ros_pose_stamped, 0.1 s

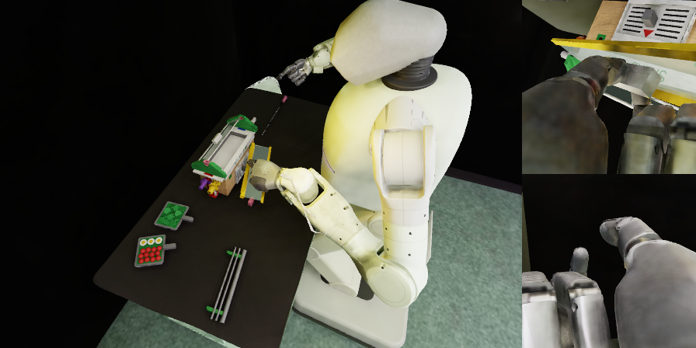R 443 -420 216, 36 92 14, -51 7 86, 24, tips -31 -80 198, -27 -108 198, -15 -76 100, 4 -80 92, 22 -87 79. L 366 95 154, 35 -58 -73, 93 33 19, 12, tips -30 94 190, -30 113 190, -12 79 98, 5 80 91, 24 86 80. Camera 148 690 863, 22 -61 -76, -94 -34 0
right_pose: {position: {x: 0.4428, y: -0.4200, z: 0.2159}, orientation: {x: -0.049, y: 0.654, z: 0.680, w: 0.328}}
right_gripper: {position: 0.0239}
right_thumb: {thumb_x: -0.0311, thumb_y: -0.0803, thumb_z: 0.1983}
right_index: {index_x: -0.0271, index_y: -0.1082, index_z: 0.1976}
right_middle: {middle_x: -0.0155, middle_y: -0.0758, middle_z: 0.0996}
right_ring: {ring_x: 0.0037, ring_y: -0.0802, ring_z: 0.0922}
right_little: {little_x: 0.0221, little_y: -0.0871, little_z: 0.0792}
left_pose: {position: {x: 0.3662, y: 0.0953, z: 0.1538}, orientation: {x: 0.565, y: 0.740, z: -0.133, w: 0.340}}
left_gripper: {position: 0.0121}
left_thumb: {thumb_x: -0.0296, thumb_y: 0.0936, thumb_z: 0.1902}
left_index: {index_x: -0.0298, index_y: 0.1132, index_z: 0.1903}
left_middle: {middle_x: -0.0122, middle_y: 0.0792, middle_z: 0.0977}
left_ring: {ring_x: 0.0053, ring_y: 0.0802, ring_z: 0.0913}
left_little: {little_x: 0.0245, little_y: 0.0857, little_z: 0.0805}

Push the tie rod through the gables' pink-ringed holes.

right_pose: {position: {x: 0.4426, y: -0.4198, z: 0.2158}, orientation: {x: -0.048, y: 0.655, z: 0.680, w: 0.327}}
right_gripper: {position: 0.0263}
right_thumb: {thumb_x: -0.0308, thumb_y: -0.0812, thumb_z: 0.1979}
right_index: {index_x: -0.0270, index_y: -0.1079, index_z: 0.1975}
right_little: {little_x: 0.0220, little_y: -0.0873, little_z: 0.0791}
left_pose: {position: {x: 0.3974, y: 0.0737, z: 0.1917}, orientation: {x: 0.601, y: 0.707, z: -0.133, w: 0.348}}
left_gripper: {position: 0.0000}
left_thumb: {thumb_x: -0.0298, thumb_y: 0.0933, thumb_z: 0.1904}
left_middle: {middle_x: -0.0123, middle_y: 0.0793, middle_z: 0.0976}
left_ring: {ring_x: 0.0053, ring_y: 0.0803, ring_z: 0.0911}
